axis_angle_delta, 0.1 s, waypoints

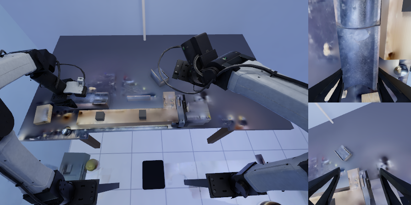R 389 -154 177, 63 -4 -77, -26 -95 -16, 91. L 363 338 50, -1 -23 -97, -100 2 0, 63. Camera 26 12 612, 48 -4 -87, -5 -100 2

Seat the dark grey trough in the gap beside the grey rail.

right position: 0.0 0.1 0.0; rotation: 0.11 -0.97 -0.20 0.6; gripper: 9.2
left position: -1.7 -0.3 -1.2; rotation: -0.21 0.00 -0.98 2.9; gripper: 2.3
